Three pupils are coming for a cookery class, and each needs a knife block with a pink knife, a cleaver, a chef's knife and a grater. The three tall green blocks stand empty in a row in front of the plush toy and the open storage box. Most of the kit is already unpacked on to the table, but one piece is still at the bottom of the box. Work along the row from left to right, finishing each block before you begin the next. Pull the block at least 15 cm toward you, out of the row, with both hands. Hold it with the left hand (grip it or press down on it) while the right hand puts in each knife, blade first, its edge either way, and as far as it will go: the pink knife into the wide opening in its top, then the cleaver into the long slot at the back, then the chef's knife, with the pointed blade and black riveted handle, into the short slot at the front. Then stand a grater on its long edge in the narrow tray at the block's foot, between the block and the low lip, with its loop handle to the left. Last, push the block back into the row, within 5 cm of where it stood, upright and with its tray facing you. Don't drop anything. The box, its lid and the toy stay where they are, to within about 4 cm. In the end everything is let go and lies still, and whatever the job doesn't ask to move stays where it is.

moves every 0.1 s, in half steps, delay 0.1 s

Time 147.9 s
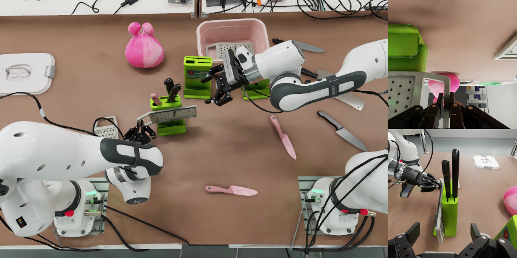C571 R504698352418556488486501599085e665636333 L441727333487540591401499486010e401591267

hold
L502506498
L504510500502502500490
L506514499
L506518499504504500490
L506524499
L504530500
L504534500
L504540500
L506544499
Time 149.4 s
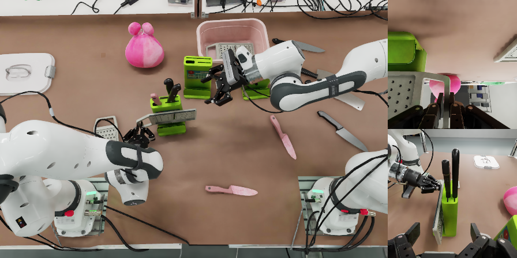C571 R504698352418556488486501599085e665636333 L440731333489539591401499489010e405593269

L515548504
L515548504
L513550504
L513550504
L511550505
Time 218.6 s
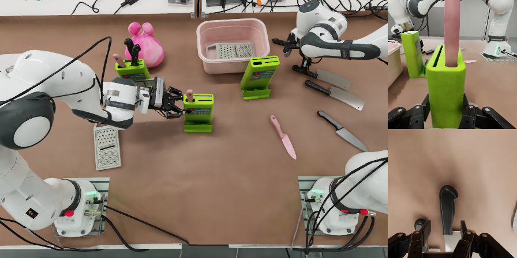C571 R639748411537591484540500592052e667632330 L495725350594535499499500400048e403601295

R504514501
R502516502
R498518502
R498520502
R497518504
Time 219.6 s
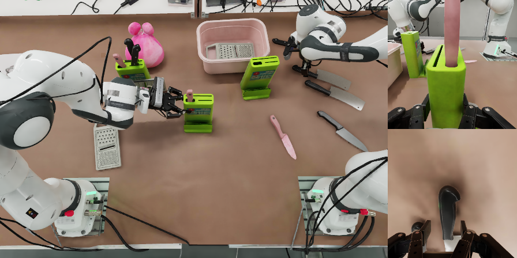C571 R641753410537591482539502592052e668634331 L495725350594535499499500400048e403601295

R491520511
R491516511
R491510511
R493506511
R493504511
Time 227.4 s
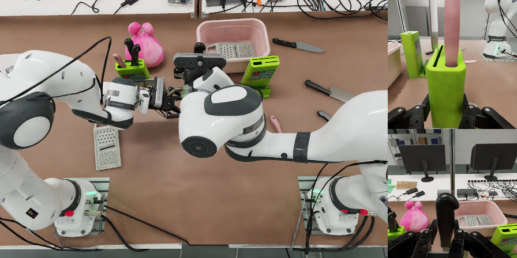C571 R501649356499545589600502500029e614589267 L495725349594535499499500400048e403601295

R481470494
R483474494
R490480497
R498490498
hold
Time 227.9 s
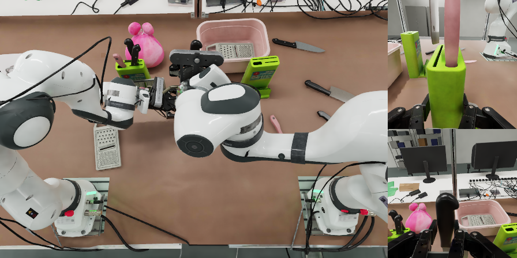C571 R498645356498545589600506499029e613589267 L495725349594535499499500400048e403601295

R506502501
R506502499
R504500500
hold
hold
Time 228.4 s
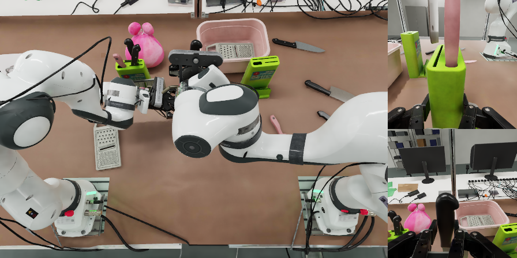C571 R498645356499545589600505498029e612590266 L495725349594535499499500400049e403601295

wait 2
R502504498
R501510496
R501516496
R503516496
R503520496
R504522498
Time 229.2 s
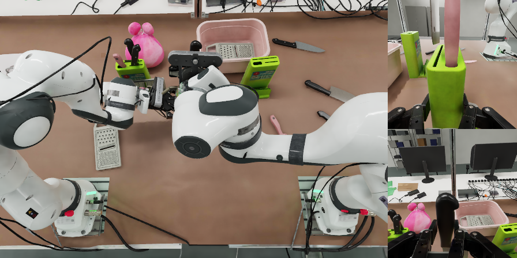C571 R498646355499545589600504499029e612590266 L495725349594535499499500400049e403601295

R502520498
R502516500
R502514500
R502512500
R502512500
R502512500
R500510500
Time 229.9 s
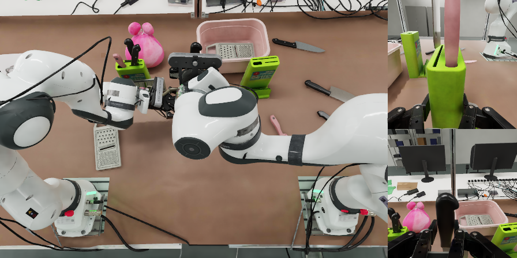C571 R499648355500545589600503499029e612590266 L495725349594534499499500400049e403601295

R500508500
R498504500
hold
R496498500
R498496502
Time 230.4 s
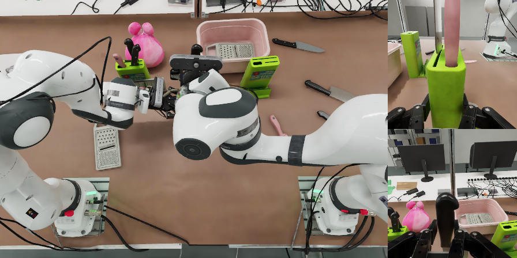C571 R499649355499546589600504498029e612590266 L495725349594535499499500400049e403601295

R498496502
R498496502
R500496502
R500496502
R500496502
R500496502
R500496502
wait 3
R502500502
R502504502
R502506502
R502510502
R502514502
R502520502
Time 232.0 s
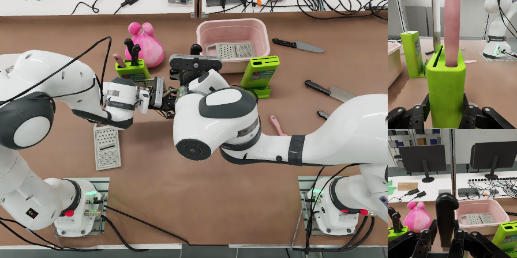C571 R499649355499545589600505499029e612590266 L495725349594535499499500400049e403601295

R502518502
R500514502
R500510502
R498506502
R498506502
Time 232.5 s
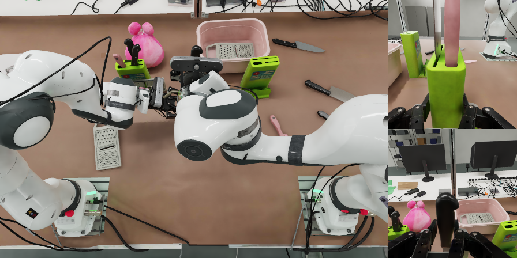C571 R499651355499545589600505499029e612590266 L495725349594535499499500400049e403601295

R498506502
R500506502
R500506502
hold
hold
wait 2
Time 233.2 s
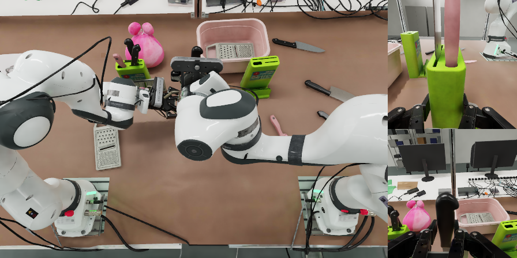C571 R499651355499545589600505499029e611590266 L495725349594535499499500400048e403601295

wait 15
R498506500
R498514500
R502538502
R506560501
R516582500
R526598499
R526578499
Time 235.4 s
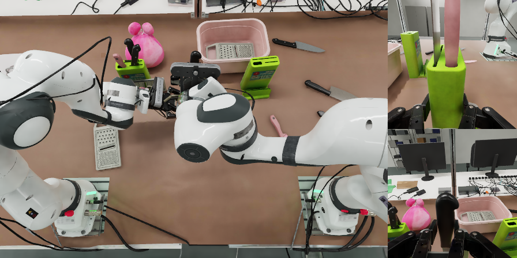C571 R499661355499544590600505499029e609591266 L495725349594535499499500400048e403601295

R526578499498498500490
R526580497496498502490
R522564497
R522572495497500504490e491504489
R518572496499500506490e484506486
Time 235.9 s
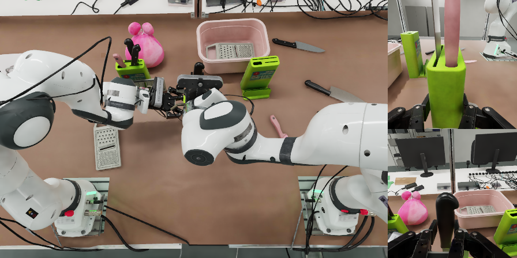C571 R501674356498545589600506499029e606592265 L495725349594535499499500400048e403601295

R515566492
R515564490500500504490
R515556490
R515550492499500504490
R515542492
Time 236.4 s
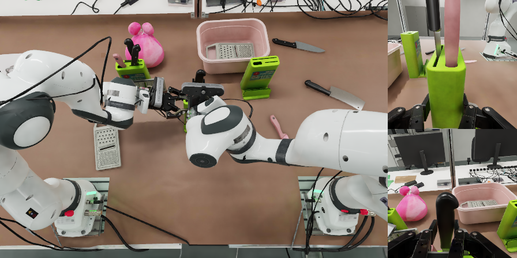C571 R502685356496545589600509499029e602594264 L495725349594535499499500400048e403601295

R515534492
R515528492
R513526494498500502490
R513528494
R515532494
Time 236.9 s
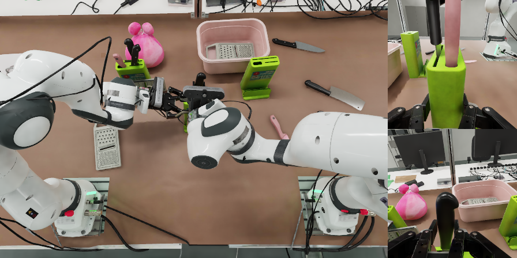C571 R502688356496545589599511499029e600595263 L495725349594535499499500400048e403601295

R515534492
R515530492
R515528492
R513522492
R513520492
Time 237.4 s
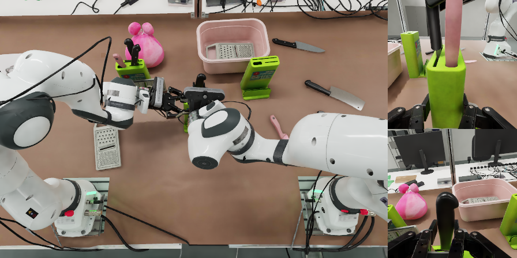C571 R502690356495544590599511499029e599595263 L495725349594535499499500400048e403601295

R513520492
R513520492
R513520492
R513518492
R511518493
R511516491
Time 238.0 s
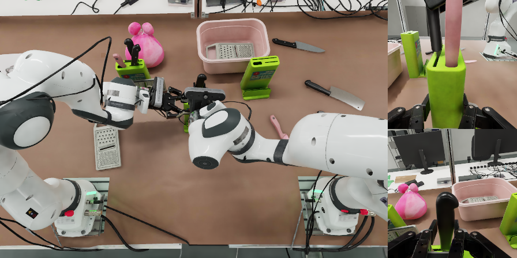C571 R503690356496544589599512499029e599595263 L495725349594535499499500400048e403601295

R509514491
R509512491
R507512491
R507512491
R507512491
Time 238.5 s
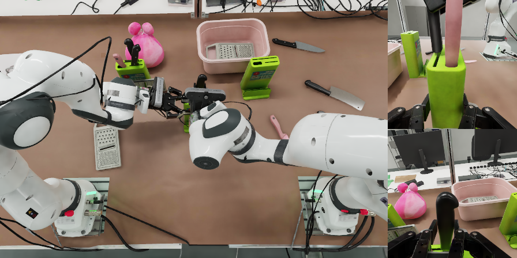C571 R503691356495544590599511499029e599595263 L495725349594535499499500400048e403601295

R503506496
R500500500500500500490
R500500500500500500514
R500500500500500500511
R500500500500500500511
R500498500500500500506
hold
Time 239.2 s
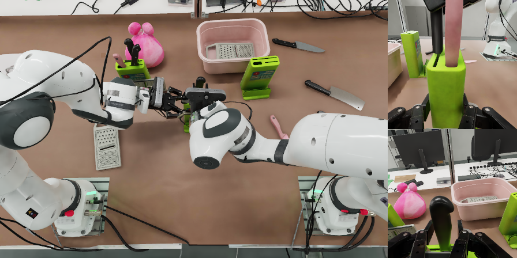C571 R503691356495545589599511499040e599595263 L495725349594535499499500400048e403601295

R498496500
R498494502
R498492502
R498492502
R498492502
R498492502
R498492502
R498492502
R498494500
R499492494
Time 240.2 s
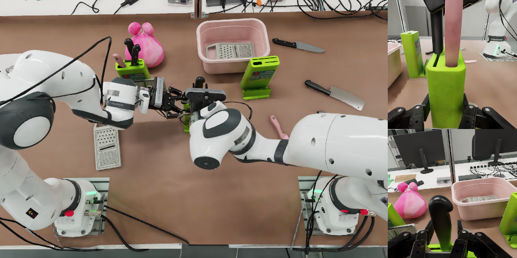C571 R503691356495545589599511500040e599595262 L495725350594535499499500400048e403601295

R501490488
R504484469
R508476451
R523472429492498497500
R537470413485494496500
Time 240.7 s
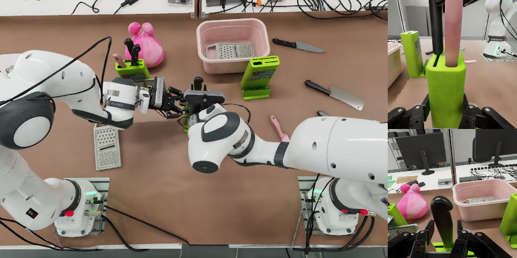C571 R501688352495542590599511501040e602594262 L495725350594535499499500400048e403601295

R547480422481494494500
R571494425474492489500
R588506429468488484500
R590512432468488484500
R601522441466486482500
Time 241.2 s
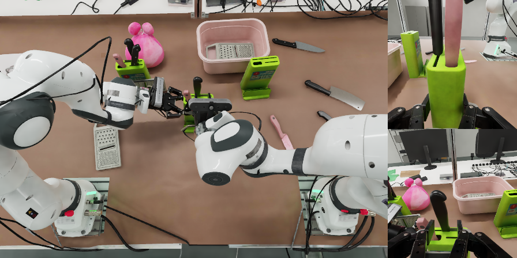C571 R509686341492552585600507505040e615589266 L495725350594535499499500400048e403601295

R606530446466484482500
R609538452466482482500
R611546466464482482500e632494574
R608550478464482484500e628502577
R605554483464480484500
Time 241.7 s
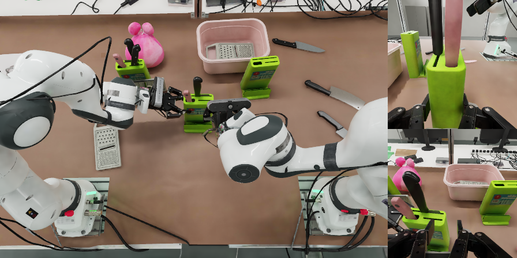C571 R525692338492564576599499511040e630587274 L495725350594535499499500400048e403601295

R576540478470482490500
R570540481475482491510
R569540485475482491510
R578546494475480491510
R564536496479482495500
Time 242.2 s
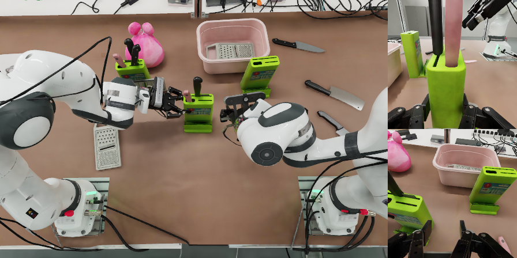C571 R539700339494576565598494517050e644588282 L495725350594535499499500400048e403601295

R568536498479482495500
R570536497479482495500
R576542499477482493500
R560532495481484496500e584528530
R562530496481484496500e590532529
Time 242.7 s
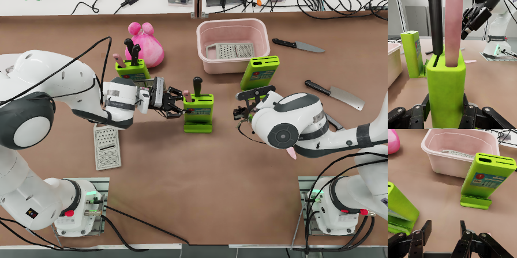C571 R552709343495583556597490523050e653590286 L495725349594535499499500400048e403601295

R566532494479482497500
R574538497477480495500
R560528493482482498500
R562528492482484500500
R563528490482482500500
